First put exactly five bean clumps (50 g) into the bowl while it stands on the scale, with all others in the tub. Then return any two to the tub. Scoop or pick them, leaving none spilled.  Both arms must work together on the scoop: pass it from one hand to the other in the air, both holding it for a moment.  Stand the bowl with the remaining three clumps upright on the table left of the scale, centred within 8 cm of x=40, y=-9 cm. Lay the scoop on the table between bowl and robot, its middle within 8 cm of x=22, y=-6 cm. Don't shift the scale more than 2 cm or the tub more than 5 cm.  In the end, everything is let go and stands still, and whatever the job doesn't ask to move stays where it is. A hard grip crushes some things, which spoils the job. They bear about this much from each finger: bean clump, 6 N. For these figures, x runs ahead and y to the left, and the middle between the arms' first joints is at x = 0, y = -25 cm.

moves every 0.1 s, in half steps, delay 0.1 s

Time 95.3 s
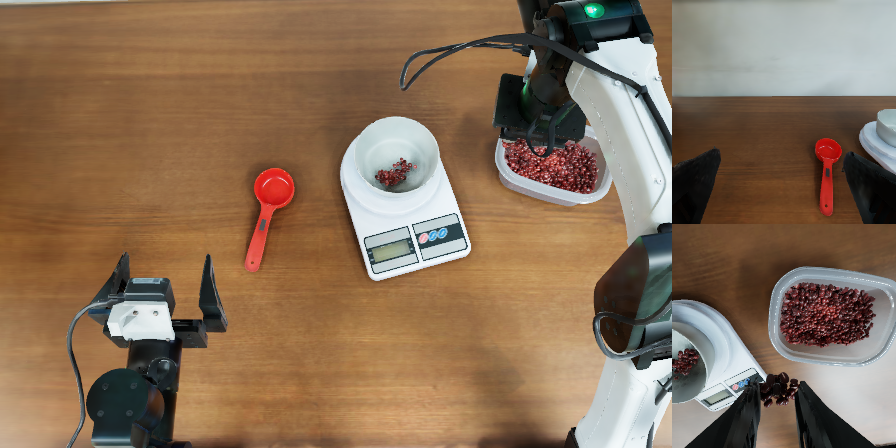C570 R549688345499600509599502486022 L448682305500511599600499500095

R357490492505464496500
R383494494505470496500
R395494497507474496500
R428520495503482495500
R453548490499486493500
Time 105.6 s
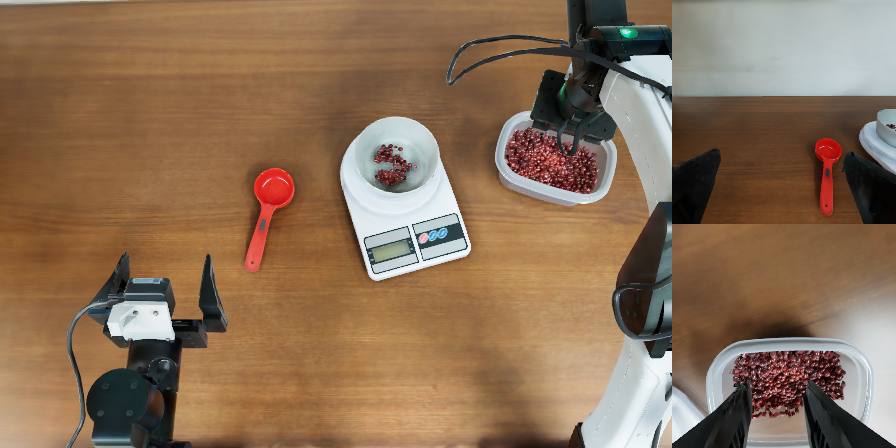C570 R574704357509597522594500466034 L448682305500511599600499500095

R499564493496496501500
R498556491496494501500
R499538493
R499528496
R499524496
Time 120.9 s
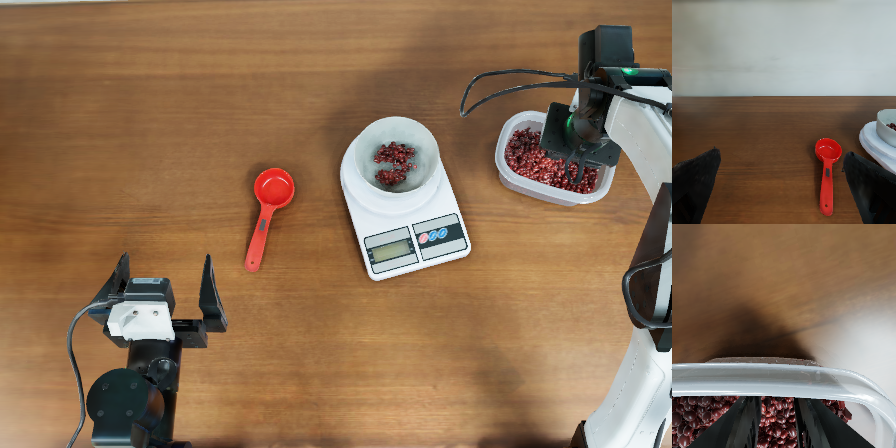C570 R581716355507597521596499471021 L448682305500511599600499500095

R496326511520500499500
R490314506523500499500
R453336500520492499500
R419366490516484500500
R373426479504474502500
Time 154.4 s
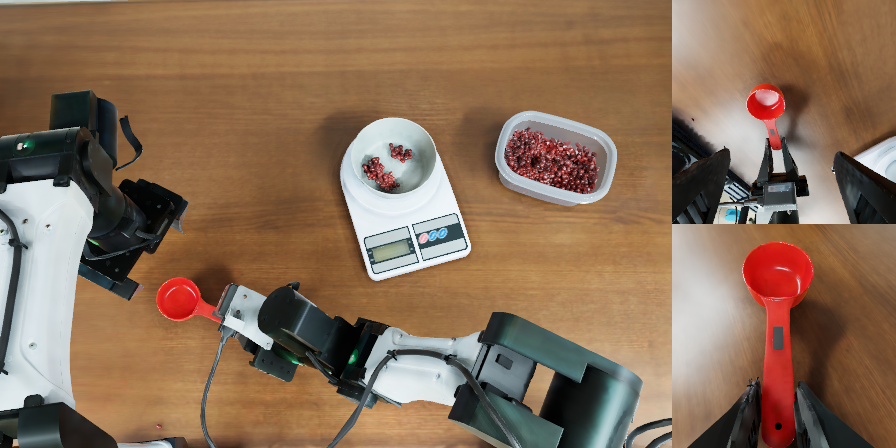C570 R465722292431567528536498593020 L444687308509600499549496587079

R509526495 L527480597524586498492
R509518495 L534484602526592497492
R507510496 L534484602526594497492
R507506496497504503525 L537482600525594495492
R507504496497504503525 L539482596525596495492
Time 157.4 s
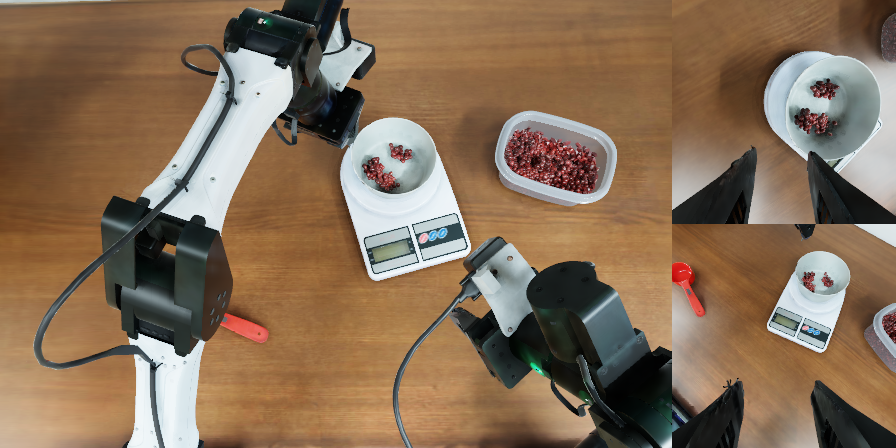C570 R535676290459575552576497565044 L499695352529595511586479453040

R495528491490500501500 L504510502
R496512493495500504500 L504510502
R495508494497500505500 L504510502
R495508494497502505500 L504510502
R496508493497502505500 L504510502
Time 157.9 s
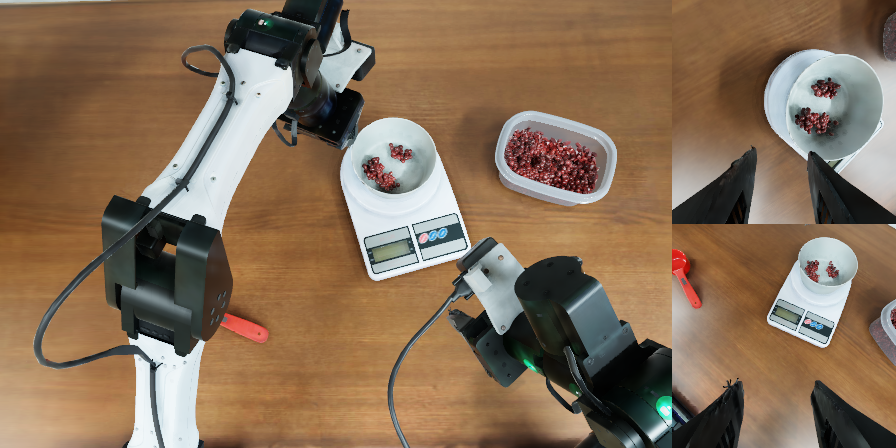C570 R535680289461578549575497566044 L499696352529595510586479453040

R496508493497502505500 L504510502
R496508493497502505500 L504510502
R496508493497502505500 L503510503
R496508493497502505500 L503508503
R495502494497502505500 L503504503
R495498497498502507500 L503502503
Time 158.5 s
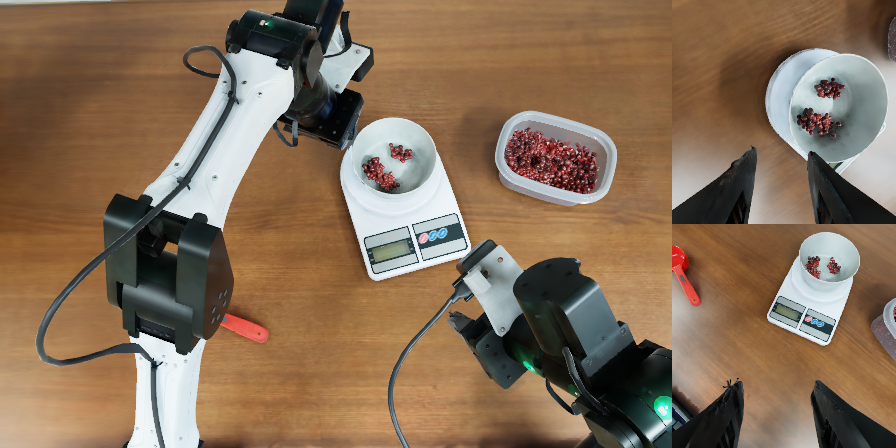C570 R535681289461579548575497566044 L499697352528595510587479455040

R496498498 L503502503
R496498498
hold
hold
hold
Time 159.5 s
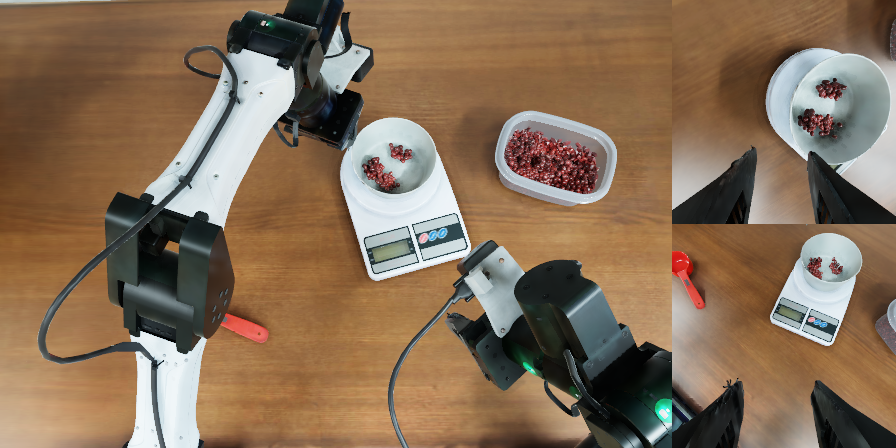C570 R534681289459578548576500565044 L499697352528596510587479455040

L538484518509506495500
L545518510503506497500
L543554495496506501500
L528568490491504502500
L515566487490502503500
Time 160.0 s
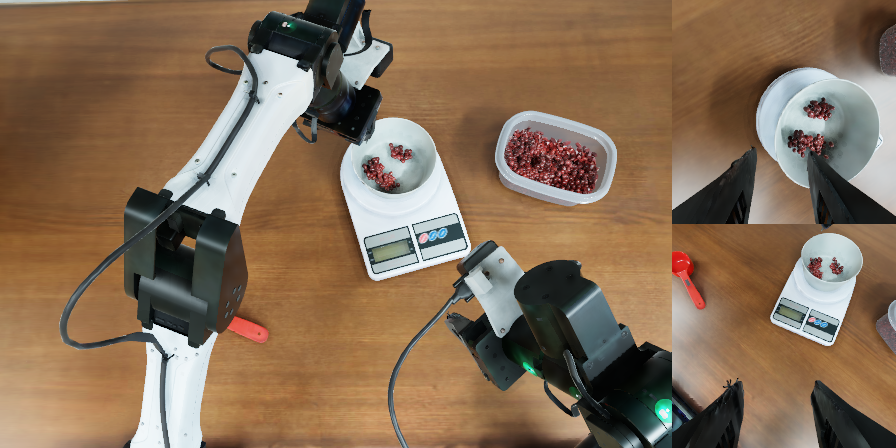C570 R534681289459578548576500565044 L506700355530595513585480452040

L503552487491500505500
L501540489493498504500
L501536489494500502500
L503536487494500502500
L500538484493500504500
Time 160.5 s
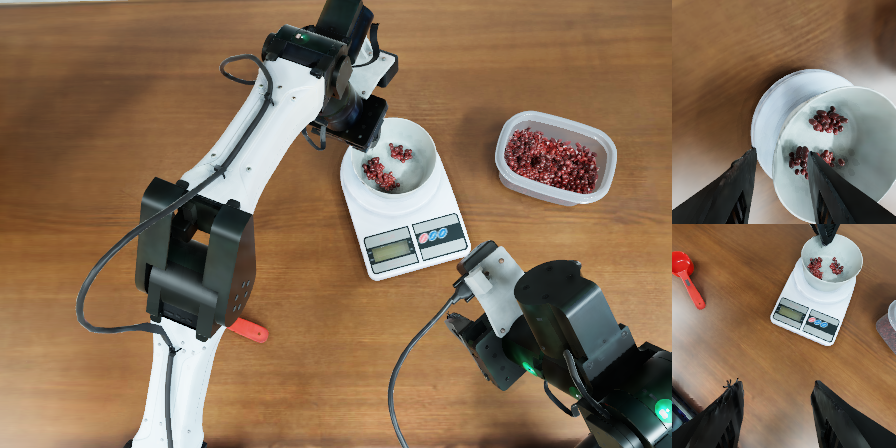C570 R534681289459578548576500565044 L507707356529595512586480452040

L498536486493500504500
L494528487493500504500
L493522488494498502500
L493518488494498502495
L491516486494498502495
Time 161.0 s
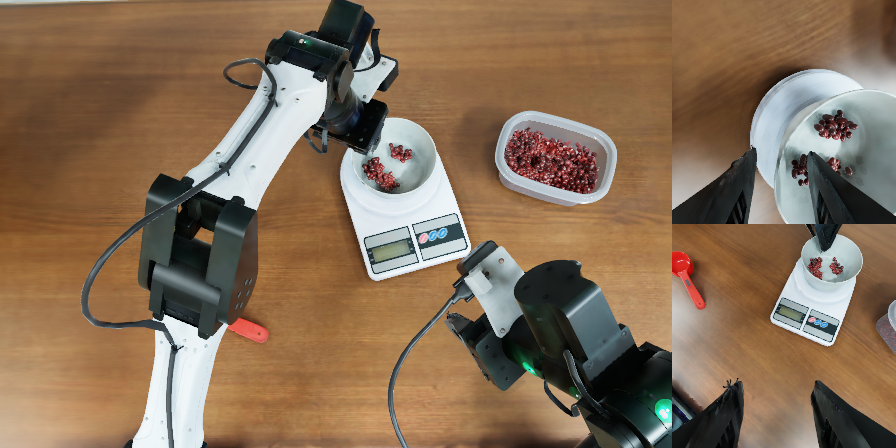C570 R534681289459578548576500565044 L507710356529595512586480453039

L491514486494500502490
L491514486494500502490
L493514488494500502490
L493512488494500502490
L493512488494500502490
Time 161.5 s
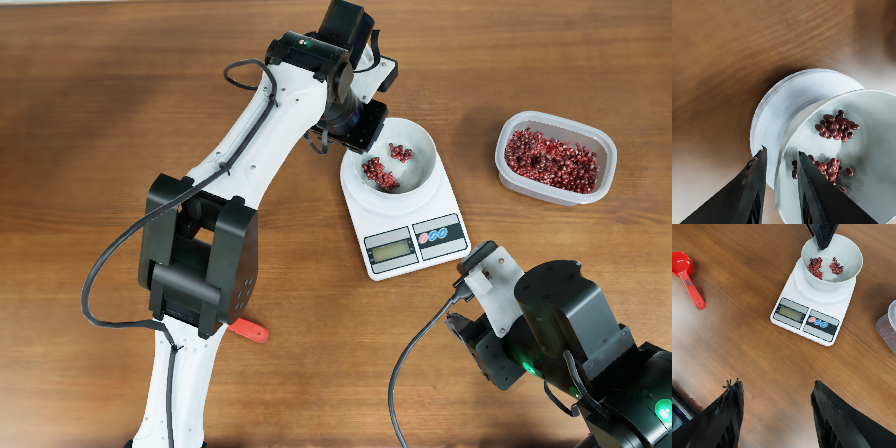C570 R534681289459578548576500565044 L507710356529595512586480453020

L493512488494500502490
L493512488494500502492
L493512488494500502493
L493512488494500502495
L494512490496500501495
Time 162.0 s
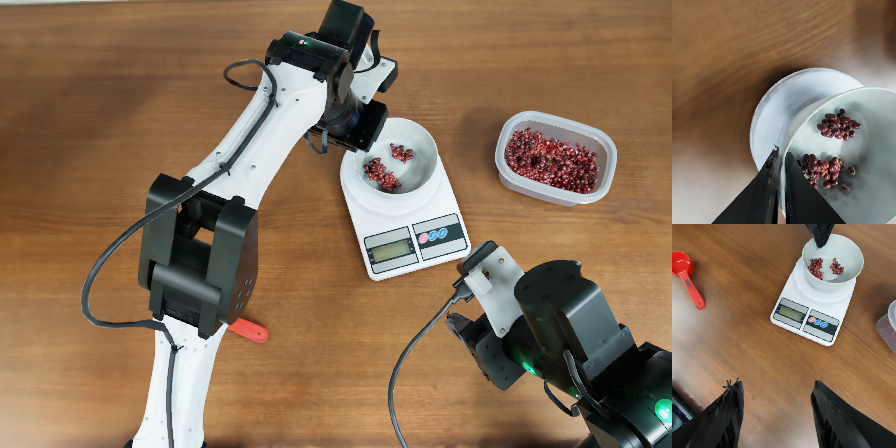C570 R534681289459578548576500565044 L507710356529595511586479453005

L494512490496500501495
L494512490
L494512490
L494512490497500503505
L494512490
L494512490
L494512490
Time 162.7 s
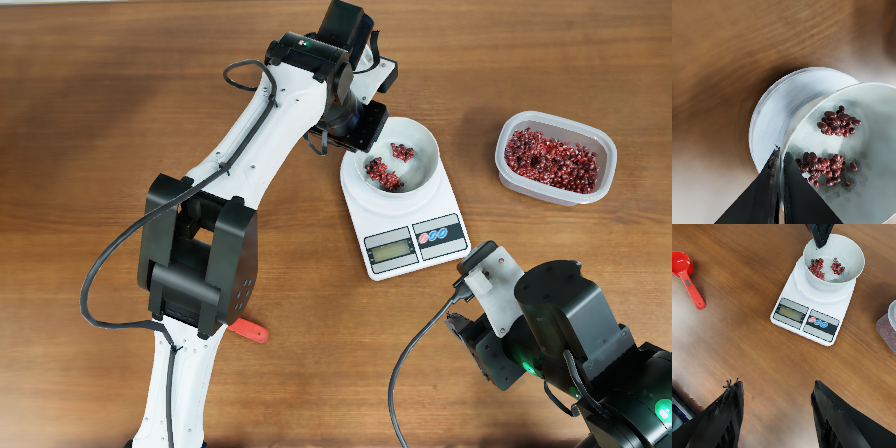C570 R534681289459578548576500565044 L507710356529595511586479453004

L494512490
L494512490
L497488497498500501500
L501464504500500500500
L501434510
L504410520507500496500
L484392518518494493500
L462388508521490490500
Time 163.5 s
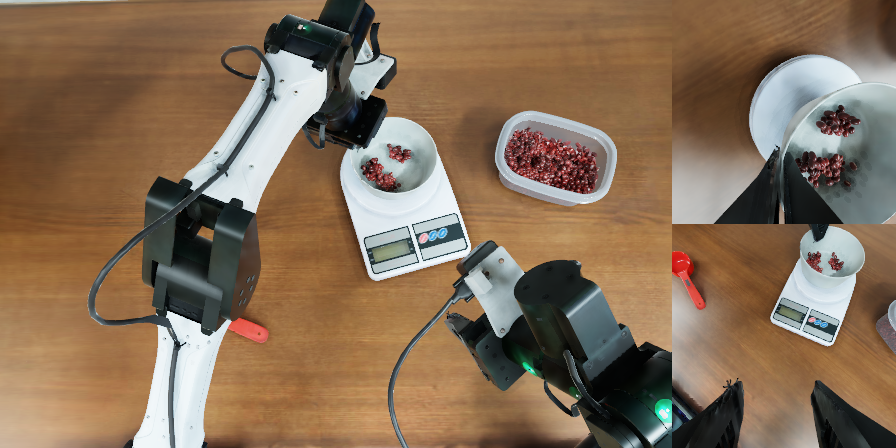C570 R534681289459578548576500565044 L506704354526596506587479454004

L421414490518482493500
L389424489519474492500
L368444486516470494500
L364462481512470495500
L367470478510472497500
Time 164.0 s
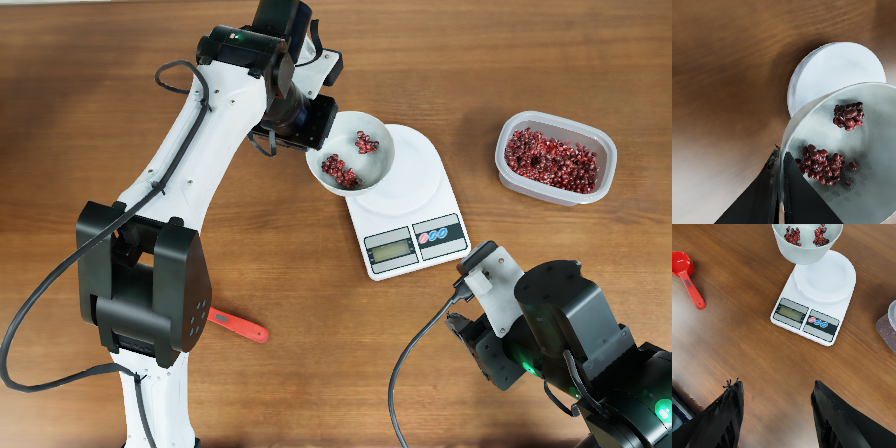C570 R534681289459578548576500565044 L485699350526596514593480468004

L370470479513472497500
L380472481516476497500
L388474485516478497500
L416516487509486498500
L438556489502492499500
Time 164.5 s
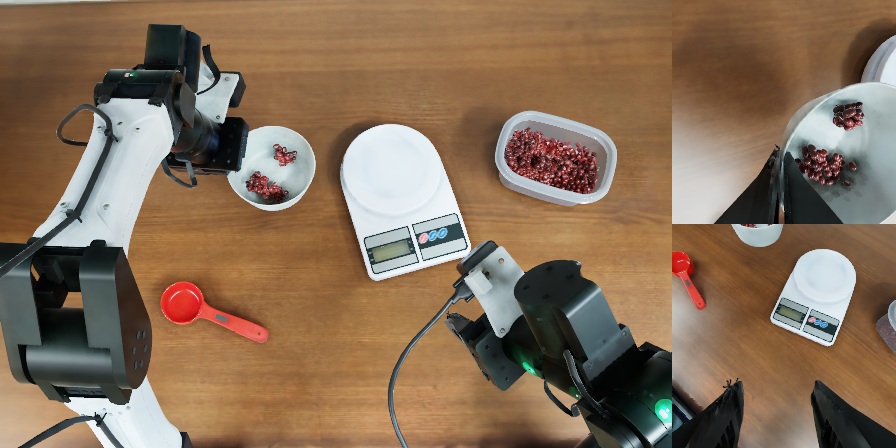C570 R534681289459578548576500565044 L461703345522596518597480487004

L471562493
L489556499
L497540503
L498528504
L498516507
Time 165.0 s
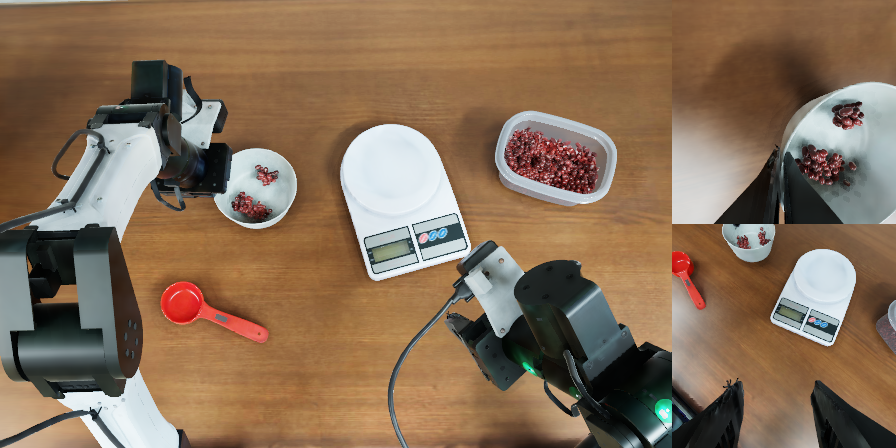C570 R534681289459578548576500565044 L455716342521596517598480490004

L498514507506502498500
L498512507
L498510507
L497506505
L497504503
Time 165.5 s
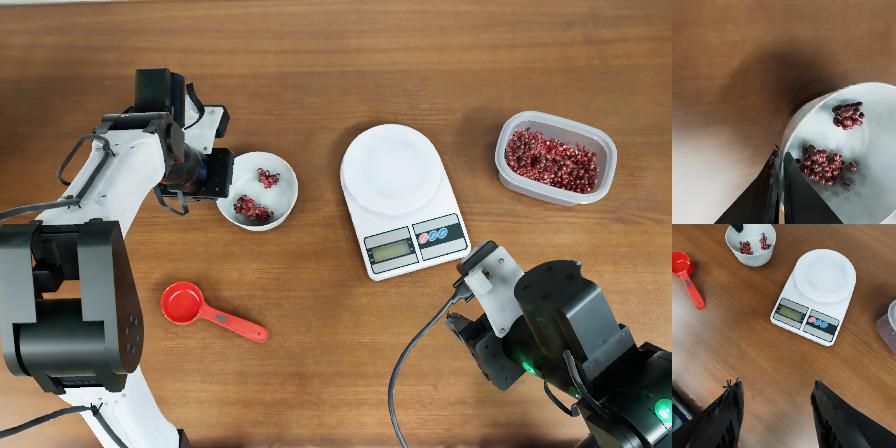C570 R534681289459578548576500565044 L455719343522596519597480490004

L497504503
L497504503
L497504503
L497504503
L497504503
L496502501
L497502500
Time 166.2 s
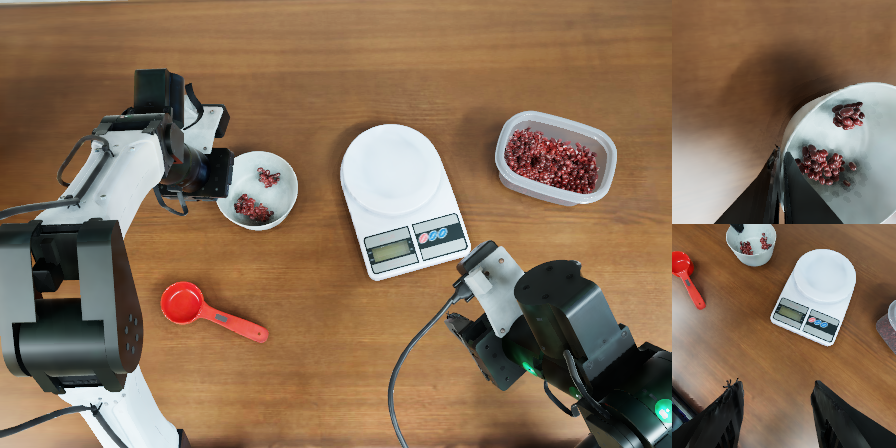C570 R534681289459578548576500565045 L455719343522595519597479489004

hold
hold
hold
L497500500500500500532
L497500500500500500532
L498496501500500500517
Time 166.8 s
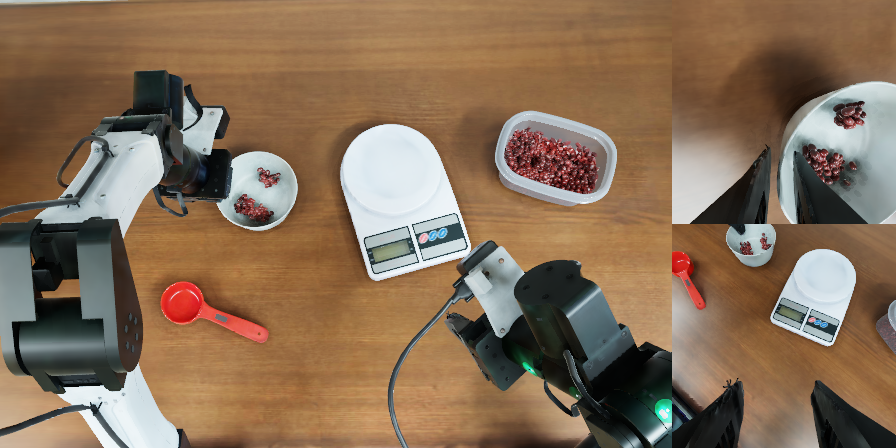C570 R534681289459578548576500565045 L455720343523596518597479489035

L498492504
L494446518511500501500
L490400532521500500500
L485376526523500502500
L481356527527500501500
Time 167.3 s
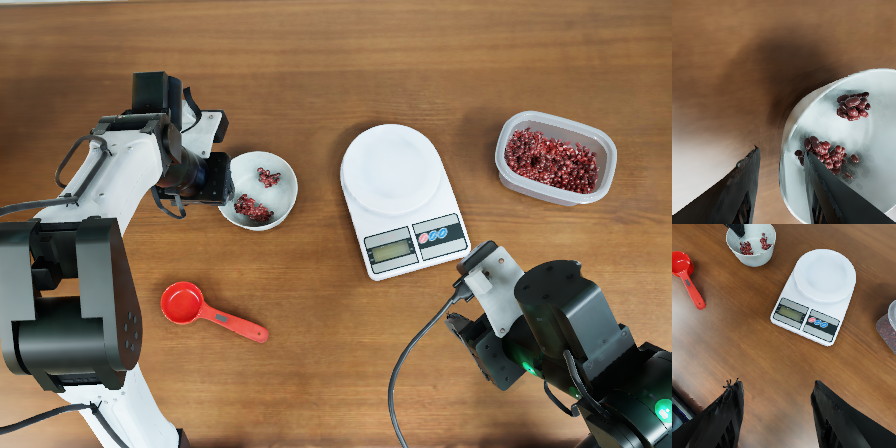C570 R534681289459578548576500565045 L455718341523596516597479490035

L478354514525500502500
L473362505521500500500
L469366497520500502500
L465362493520502502500
L469370494520502502500
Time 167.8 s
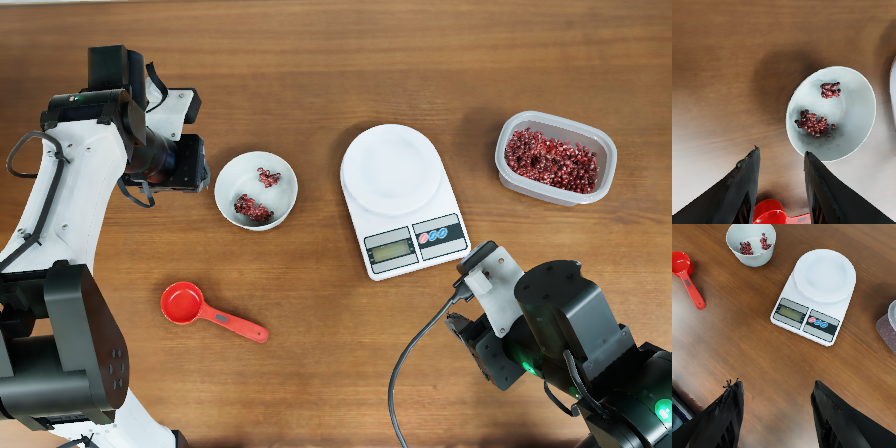C570 R534681289459578548576500565045 L449700338522596519598480491035

L475380498521504500500
L484404503521504500500
L493420504520504499500
L501466502507504496500
L506504498498502494500
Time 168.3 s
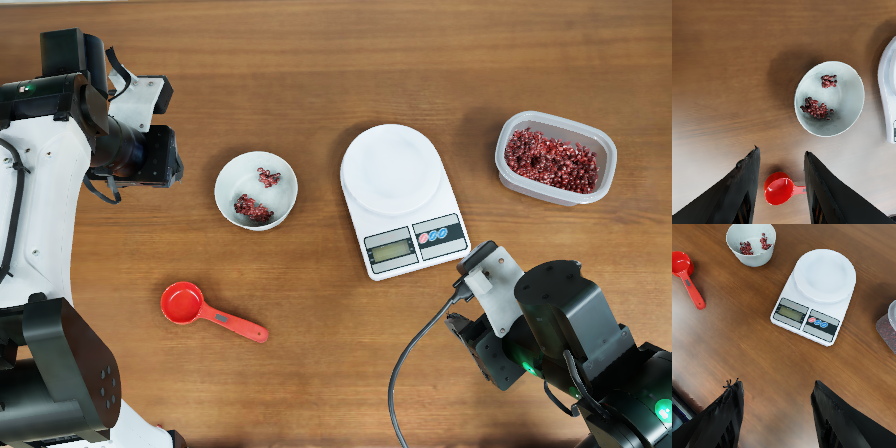C570 R534681289459578548576500565045 L444690336521596520598481490035

L507502499
L507500499
L507492499
L506488500
L506488500
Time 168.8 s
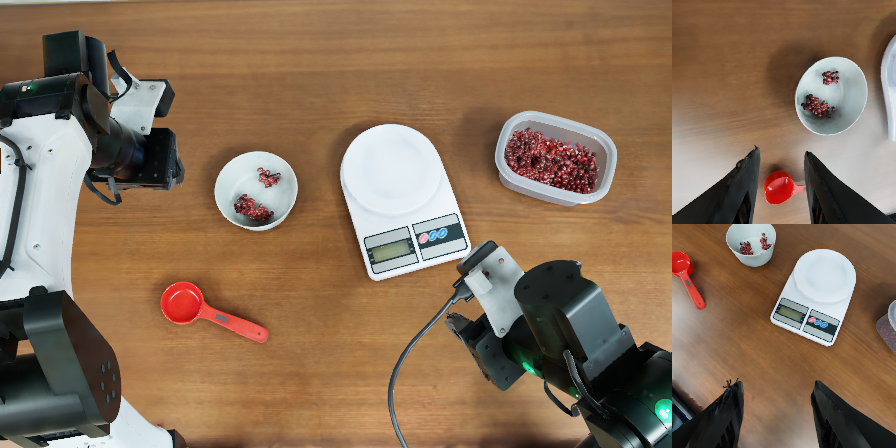C570 R534681289459578548576500565045 L444691336521596518598481490035

L506488500
L506488500
L506488500
L506488500
L506490500
L503490500
L502490499
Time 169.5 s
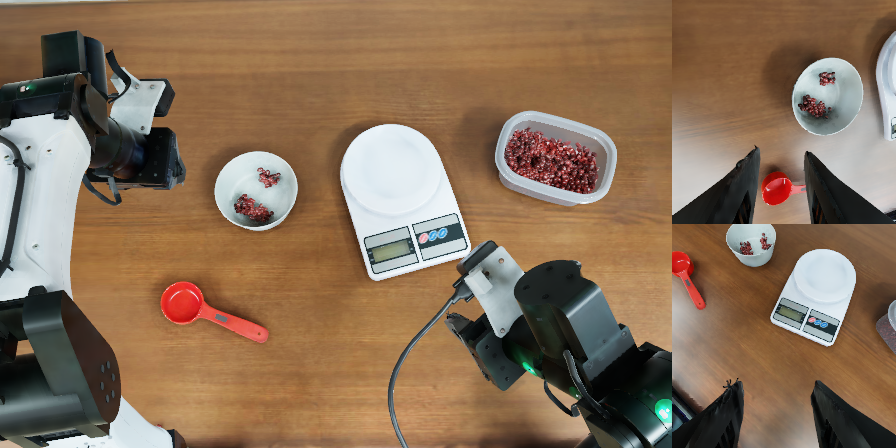C570 R534681289459578548576500565045 L444691336523596518597479490035

L500490500
L500492500
L500492500
L500492500
L500492500
L500492500
L500492500
L500492500
L500492500
L500492500
L500492500
L500492500
L500492500
L500494500
L500498503
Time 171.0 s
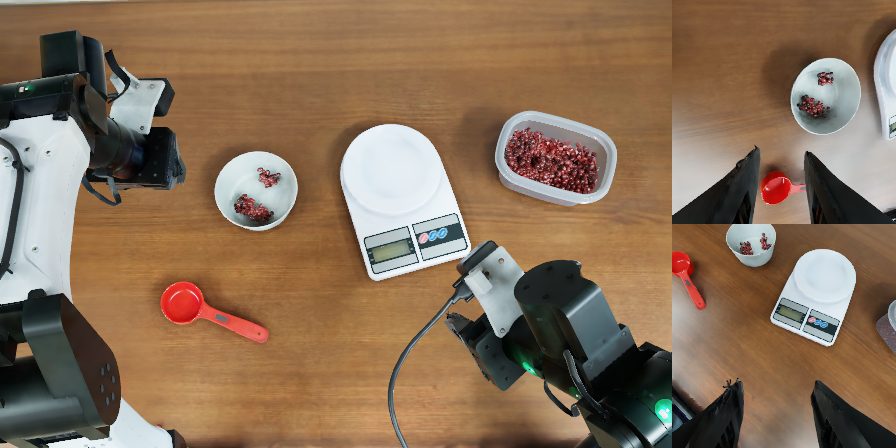C570 R534681289459578548576500565045 L445690335523595519597478489035

hold
hold
hold
hold
hold
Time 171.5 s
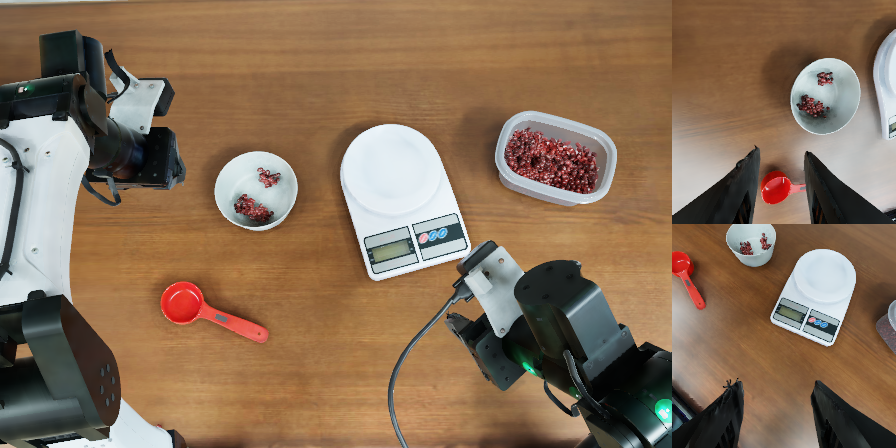C570 R534681289459578548576500565045 L445690335523595519597478489035

done
